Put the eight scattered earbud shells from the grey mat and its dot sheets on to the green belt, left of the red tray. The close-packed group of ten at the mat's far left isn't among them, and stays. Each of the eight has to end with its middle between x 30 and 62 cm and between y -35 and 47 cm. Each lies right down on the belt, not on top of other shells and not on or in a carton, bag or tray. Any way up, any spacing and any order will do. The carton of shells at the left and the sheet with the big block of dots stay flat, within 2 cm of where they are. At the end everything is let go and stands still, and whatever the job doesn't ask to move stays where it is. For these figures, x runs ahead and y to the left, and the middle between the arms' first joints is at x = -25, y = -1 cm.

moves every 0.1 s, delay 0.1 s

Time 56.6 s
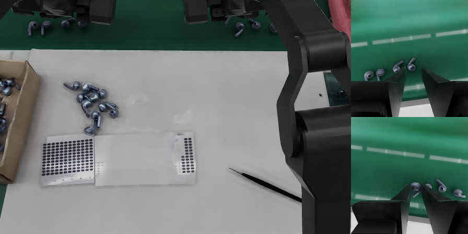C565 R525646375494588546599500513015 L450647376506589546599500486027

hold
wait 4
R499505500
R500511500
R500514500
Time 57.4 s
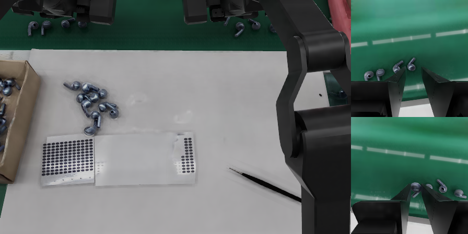C565 R525647375494588546599500513015 L450647376506589546599500486027

R499513500
R500508501
R500508500
R500508500
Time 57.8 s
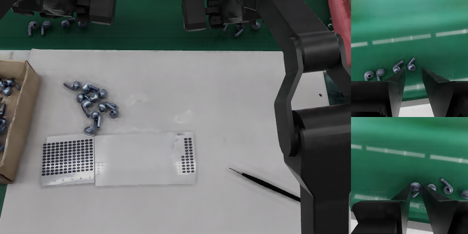C565 R525651375494588546599500513015 L450647376506589546599500486027

R500509500
R500505501
R500504500
R500502500500500500514
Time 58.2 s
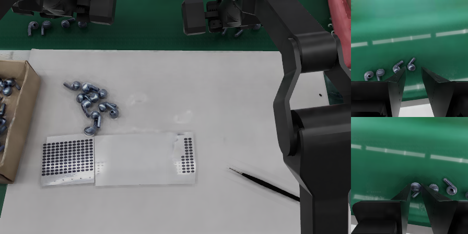C565 R525654375494588546599500513015 L450647376506589546599500486027

R500500500500500500513
R500497500500500500509
R500496500
R500493500
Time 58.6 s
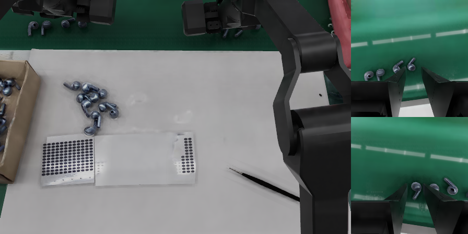C565 R525654375494589546599500513027 L450647376506589546599500486027

R500490501
R500488501
R500487500
R500488500
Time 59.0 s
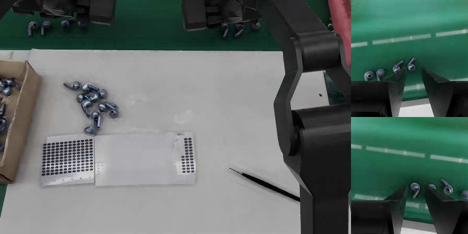C565 R525650375494589546599500513027 L450647376506589546599500486027

R500487500
R500493500
R500497500
hold
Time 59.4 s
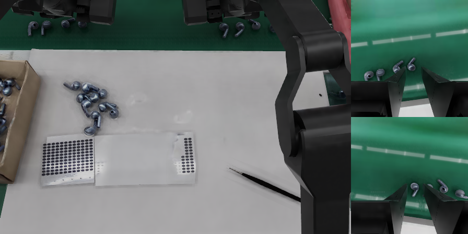C565 R525647375494589546599500513027 L450647376506589546599500486027

hold
hold
hold
hold
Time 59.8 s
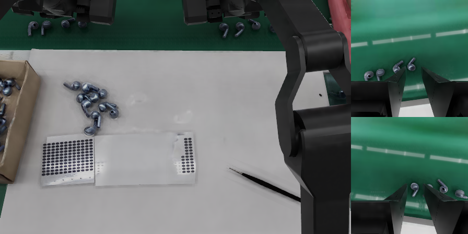C565 R525647375494589546599500513027 L450647376506589546599500486027

hold
hold
hold
hold
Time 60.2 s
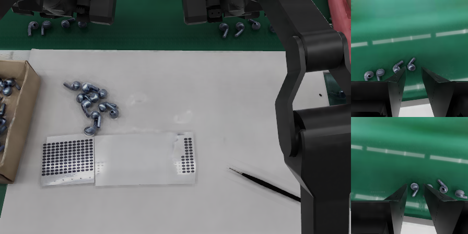C565 R525647375494589546599500513027 L450647376506589546599500486027

hold
hold
hold
hold
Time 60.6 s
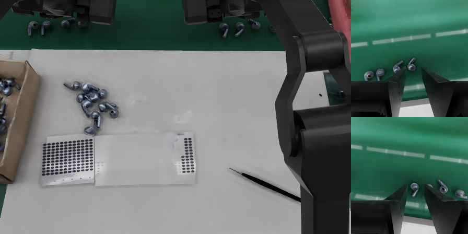C565 R525647375494589546599500513027 L450647376506589546599500486027

done
